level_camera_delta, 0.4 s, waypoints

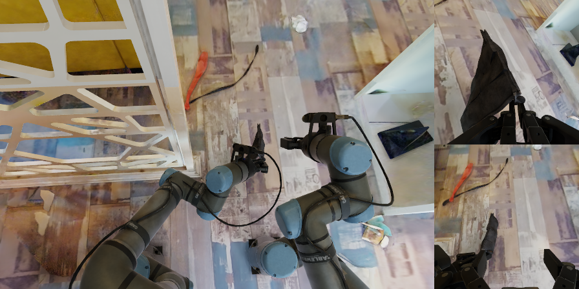R 298 794 288, -1 89 46, 100 -1 4, 88. L 214 1003 270, 60 70 39, 80 -49 -35, 9. Camera 1144, 4 95 32, 100 -4 0

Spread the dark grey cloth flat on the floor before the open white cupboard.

L569516504496481478491
